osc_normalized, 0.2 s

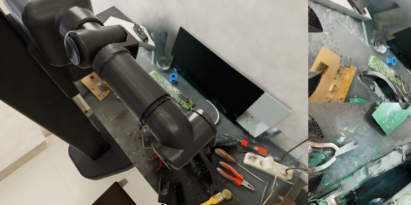R 100 -290 33, 29 36 -89, 79 -61 1, 58. L 212 259 173, 36 -61 -71, -86 -51 0, 68. Camera -115 -567 957, 30 35 -89, 75 -66 0

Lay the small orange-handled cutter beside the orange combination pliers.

[-0.084, -0.188, 0.188, 0.016, -0.031, -0.149, 0.09, 0.000, 0.000, 0.000, 0.000, 0.000, 0.000, -0.30]
